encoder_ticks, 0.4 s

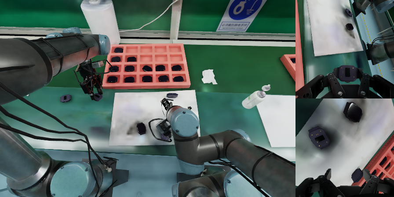R joints 104 -101 157 -172 -97 63, 309 -72 80, 47 0 -88, 68 64 36, 88. L joints 88 -70 106 -87 -105 -80, 379 311 82, -62 -24 -74, -78 19 59, 61. Camera 40 18 745, 45 4 -89, 5 -100 -2
3237,894,3833,87,950,2767,88,3051,1255,3253,1059,852,1139,61

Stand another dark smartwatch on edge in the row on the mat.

3256,802,3767,458,998,3298,88,2914,1316,3157,1122,830,537,50
